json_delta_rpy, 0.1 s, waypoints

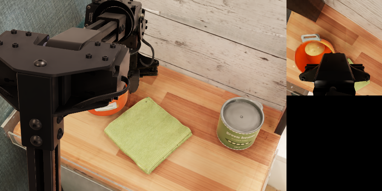R 342 110 36, 1 5 -100, 53 -85 -4, 5. Camera -21 -115 595, 52 28 -81, 47 -88 0

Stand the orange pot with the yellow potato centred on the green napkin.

{"arm": {"position": {"x": -1.8, "y": -0.9, "z": 22.0}, "grip": 0.00}}
